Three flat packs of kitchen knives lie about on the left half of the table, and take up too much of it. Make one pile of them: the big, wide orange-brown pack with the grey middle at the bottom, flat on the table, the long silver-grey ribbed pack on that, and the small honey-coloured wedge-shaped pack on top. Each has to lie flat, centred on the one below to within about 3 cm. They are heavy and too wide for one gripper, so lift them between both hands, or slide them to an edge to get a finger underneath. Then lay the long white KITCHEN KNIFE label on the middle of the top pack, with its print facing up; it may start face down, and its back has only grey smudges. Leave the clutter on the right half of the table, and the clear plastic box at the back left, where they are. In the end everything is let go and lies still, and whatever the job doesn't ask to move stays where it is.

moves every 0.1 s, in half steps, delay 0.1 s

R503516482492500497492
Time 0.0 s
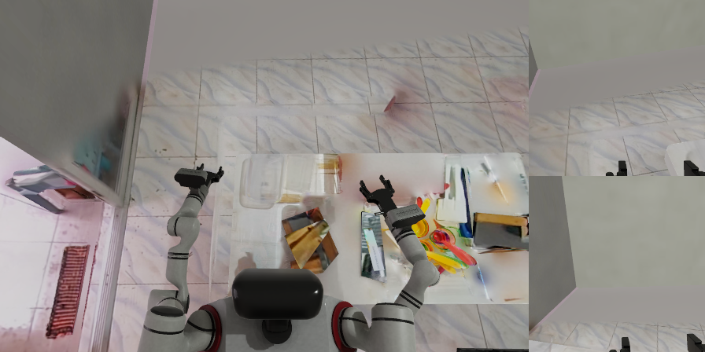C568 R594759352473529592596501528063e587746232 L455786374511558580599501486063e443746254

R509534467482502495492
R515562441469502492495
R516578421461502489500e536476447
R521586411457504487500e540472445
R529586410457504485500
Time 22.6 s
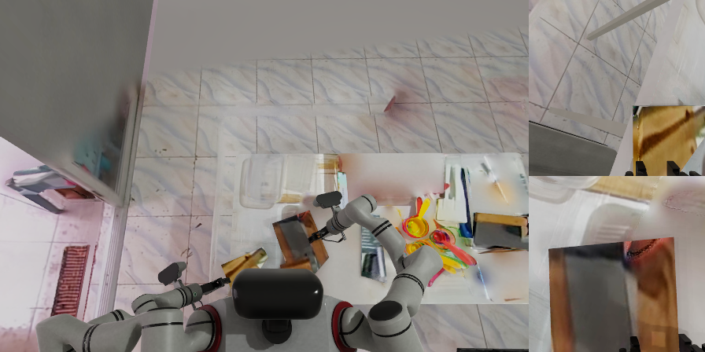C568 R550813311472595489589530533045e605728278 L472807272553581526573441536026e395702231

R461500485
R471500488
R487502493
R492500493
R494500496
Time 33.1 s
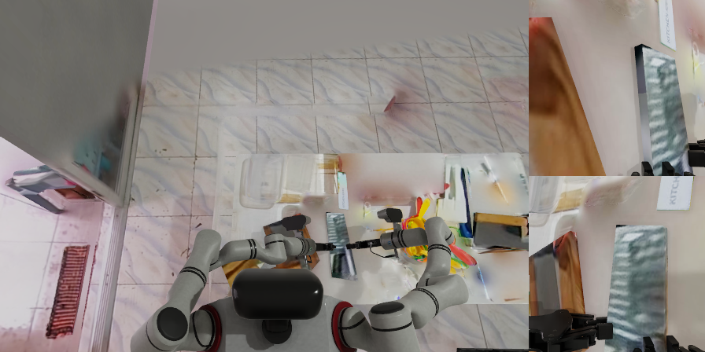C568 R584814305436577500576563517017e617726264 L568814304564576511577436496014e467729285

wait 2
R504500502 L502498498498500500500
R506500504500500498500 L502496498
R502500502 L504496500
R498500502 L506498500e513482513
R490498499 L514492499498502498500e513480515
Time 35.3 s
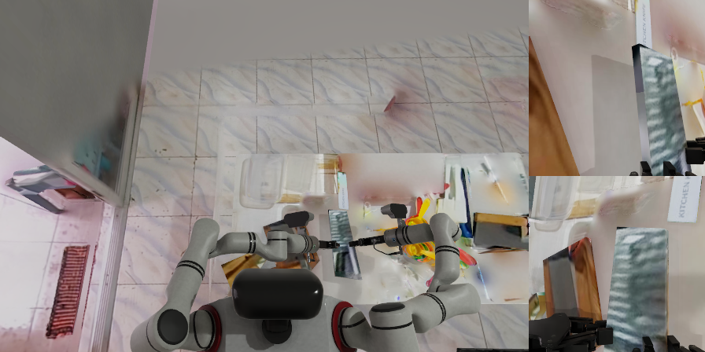C568 R585804306438578500577561516019e621723259 L569804304564576510577436497017e465722292

R468482498501498510500 L531470492499502488500
R468484498499498510500 L531470492501502488500
R470482498499498510500 L531470492501502488500
R448482496499496510500 L511470491501504488500
R426484492499496510500 L489470489499504488500
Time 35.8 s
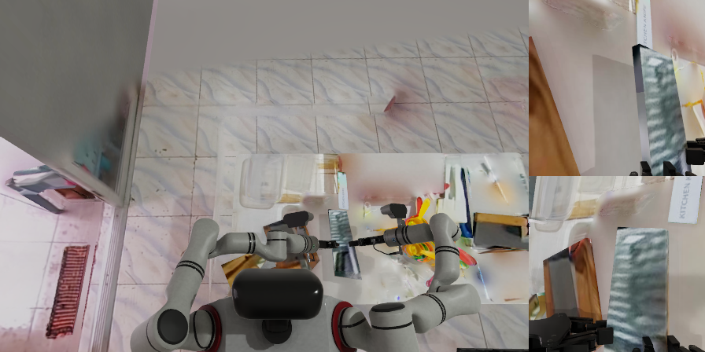C568 R583803306438579500577561516019e621724258 L568803304564576510577436497017e462722292

R398486490501496512500 L461474489499502490500
R384486489501498512500 L447474486501502490500
R379486489501498510500 L439474487501502490500
R379484489501496510500 L439474489501502490500
R379484489501496510500 L439472489501502488500
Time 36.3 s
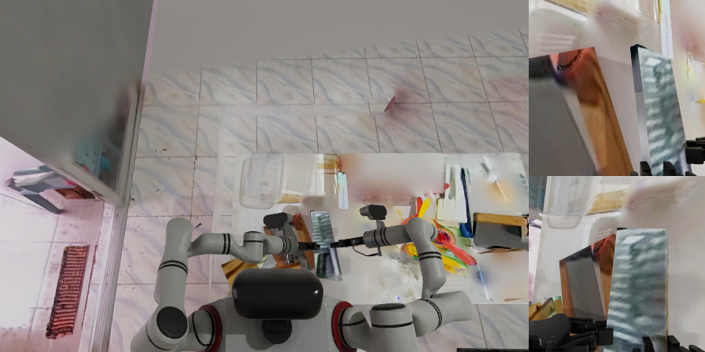C568 R563804304438578500577561516019e617729254 L547803303564576510577436497017e444722291

R381484489501498510500 L441472489501502488500
R381484489501498510500 L443472490501502488500
R383484489499498510500 L442472492501502488500e424484472
R396490490501496510500 L456478493499500490500e440488471
R410496493501496508500 L470484496499498490500
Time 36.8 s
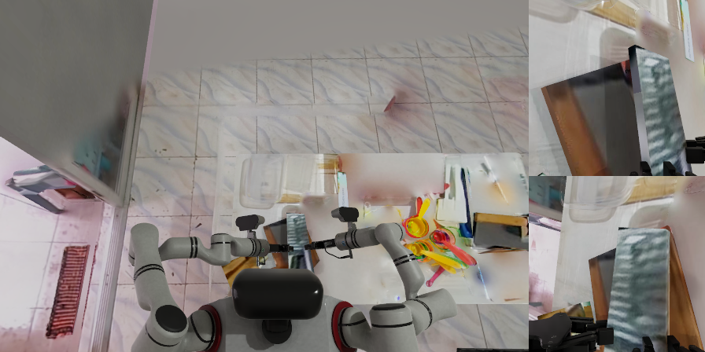C568 R541804303437578500577562516019e611734253 L525804301563577510577437496017e426718286

R438506493499498508500 L500494496501500488500
R460514495501498508500e474518496 L520502498501500488500
R472510496499500508500 L532496498501502488500
R474500496499500508500 L534488499501502488500
R484494501500500506500 L526482502503502490500e499514488
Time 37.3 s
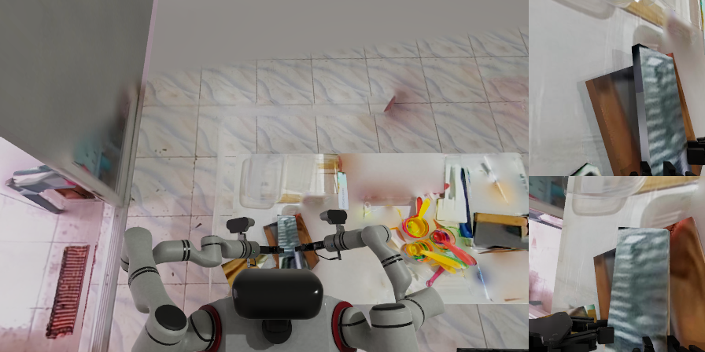C568 R536810302437578500577562517019e607738254 L521810300563577510577437497017e422718283

R490492499 L516482499501502492500e493512483
R502492502500500502500 L500490500498498496500
R514496505500502498500 L488498501500498500500
R521482508 L478484500
R528468506 L472470502
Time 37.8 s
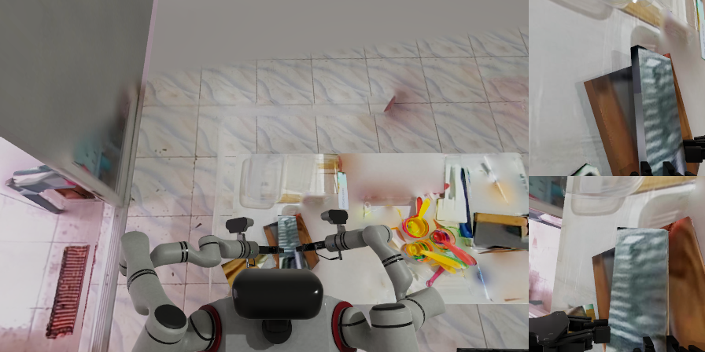C568 R538809302437578499577562517017e608737254 L519808300565576510576435496016e420719281

R518476505 L482480503
R510494503 L492496503e494500494
R504498502
R504498502
R504498504
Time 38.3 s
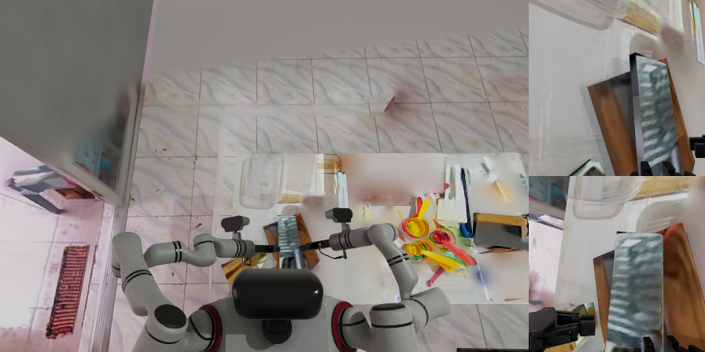C568 R540806302437578499577562517017e610736254 L517805300564576510576436496016e417717280

R502498504
R502498504
R504498504
R504498504
R502498504
R502500504
R502500504
R502498504
R502498504
R502498504
R502498504
R502498504
R502498504
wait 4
R484494497500496496528 L479500486498494502509
R468486496501492492528 L458502473496488502509
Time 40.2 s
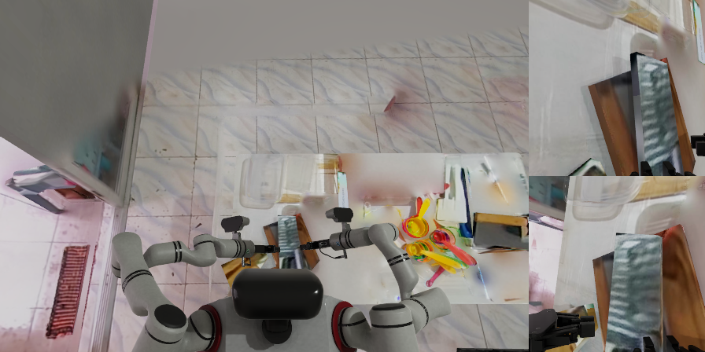C568 R540805303439579500578561516027e608736257 L516805299564576511576435498018e414717276

R439482489501484486517 L423506454494480504506
R423484486499480482500 L402506444494474504500
R411490485501474482500 L391510435492472505500
R413500487500474480500 L389508433492470505500
R413506485500476480500 L395504436492470503500e458456368
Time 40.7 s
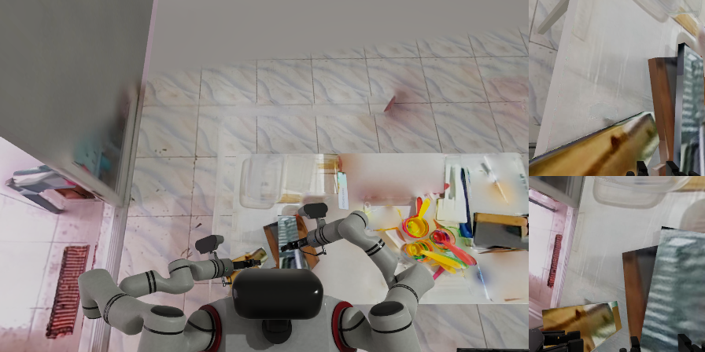C568 R522802301452587490583548528044e598736271 L493806285559578519576438518024e401715252

R417510486502478480500 L399506436492472503500
R431516485501480484500 L416504447492476503500
R445518488499484486500 L431502457494482502500
R465516489499490490500 L456500473498488500500
R473512490500492494500 L467502481498492502500
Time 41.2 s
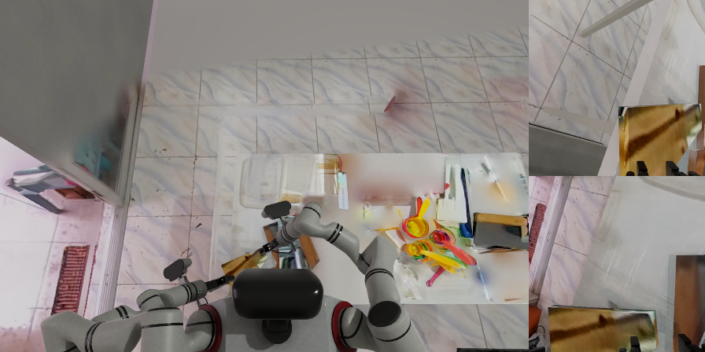C568 R506806299466593485584537539044e580734284 L474806272553581525573441536024e395704232

R488510495e491486517 L487500493
R494504496e501486514 L496500498
hold
R502502498
R500502496
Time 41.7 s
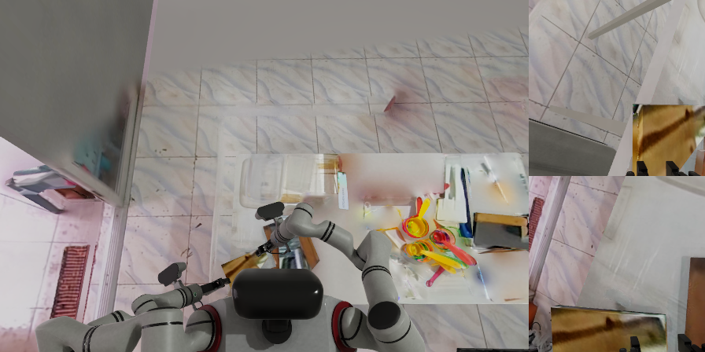C568 R505806298468593485584536541044e577732287 L472806272553581526572441537024e395702230

R502502496
R502502496
R500502496
R500504496
R500504496
R500502496
R500502496
R500502496
R500502496
R500502496
R500502496
R500504496
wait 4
R496510496 L504510500
R491518491498498500500 L508522501500498500500
R491522491 L508526501
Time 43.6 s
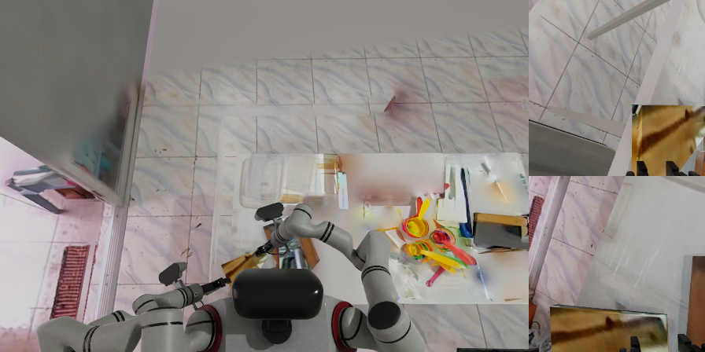C568 R504809297468593484584535541044e577732287 L473808272553581526572441537024e395704229

R490522495e500494506 L506526500
R492518497e503490510 L506522502
R494514502 L508518505
R492508499 L512510505
R490504495 L512506505
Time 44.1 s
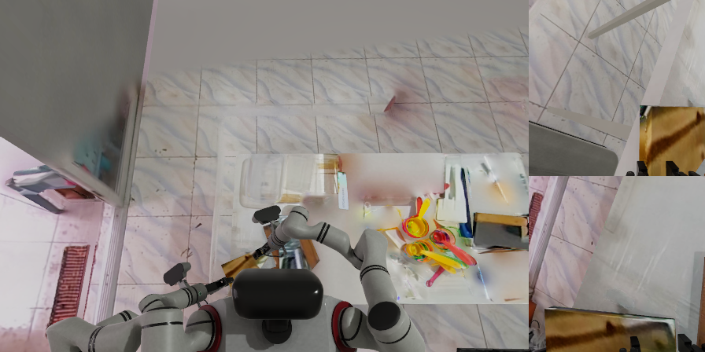C568 R502813296468593483584536541044e576731288 L475813273552581526572441537024e397709229

R487498491500500504500e501490510 L513496509502500498500
R481494486498498506500e505488512 L517488513504500496500
R475488482495498508500 L523482520507500492500
R468486477495500510500 L528476524509500491500
R470464478495500510500 L528456524507500490500
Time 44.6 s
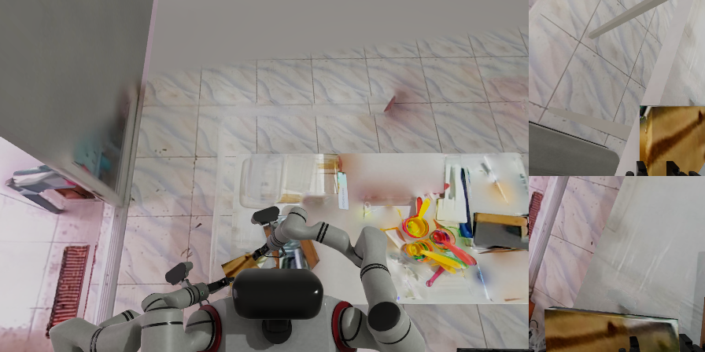C568 R502814296468594484584535542046e576729290 L476813273552581526572442537025e398709228

R471444480495498508500e504476520 L526436522507498490500
R471430482495498508500e506468529 L526420522507498490500
R472426478495498510500 L525418520507500492500
R472448478493498510500 L525442520507500492500
R469472480493498510500 L525466520507500490500
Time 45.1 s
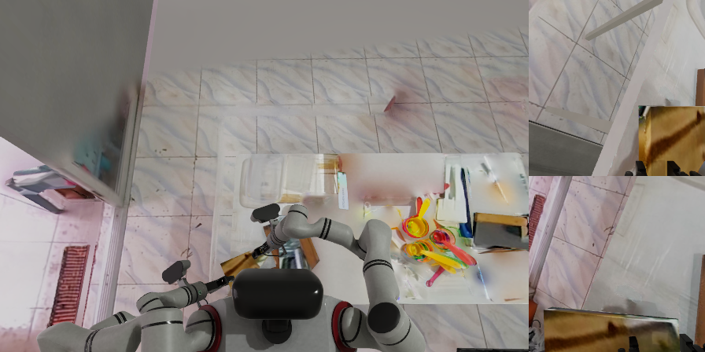C568 R502803297469594485584535542047e578725293 L476802273552581526572442537026e396704227

R470482478493498510500 L523476518507500490500
R472482478493500510500 L525476520509500493500
R471484480493500510500 L524478522509500493500
R471484480495500510500 L527478520507500490500
R469482480495500510500 L525478520507500490500
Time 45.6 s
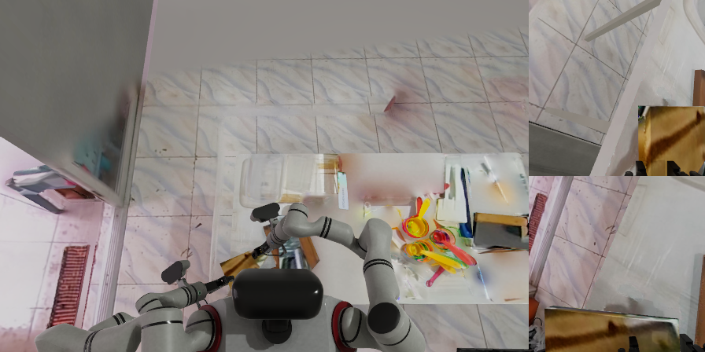C568 R502803296469594484584535542047e578725294 L476802273552581526572442537026e396704226

R469482480495498510500 L524476522507500490500
R471484482495498510500 L526476522507500490500
R493484491495498510500 L546476532507500492500
R512484501495500508500 L565476541507500492500
R537486511493502508500 L590474551509500491500
